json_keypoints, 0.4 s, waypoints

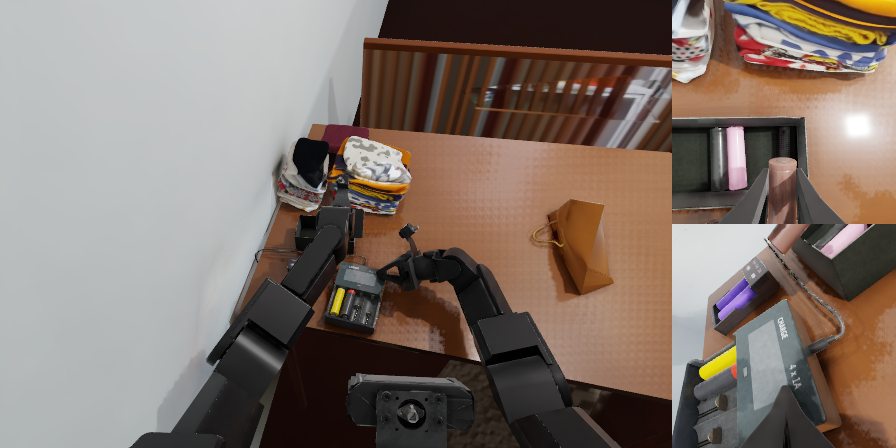R 530 -27 44, 11 88 -46, 76 -37 -53, 0. L 636 63 97, 61 -10 -79, -9 -99 6, 17. Camera 0 48 871, 63 4 -77, 5 -100 -1
{"right": {"points": [516.9, -133.1, 99.1, 522.6, -23.6, 49.5, 537.8, -31.0, 38.8]}, "left": {"points": [563.2, 75.0, 191.5, 634.8, 44.3, 98.4, 638.2, 81.2, 96.3]}}

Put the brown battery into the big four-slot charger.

{"right": {"points": [509.0, -138.1, 80.8, 512.7, -29.9, 27.9, 527.3, -37.8, 16.7]}, "left": {"points": [495.0, 54.8, 189.7, 577.7, 28.3, 106.2, 580.9, 48.1, 105.5]}}
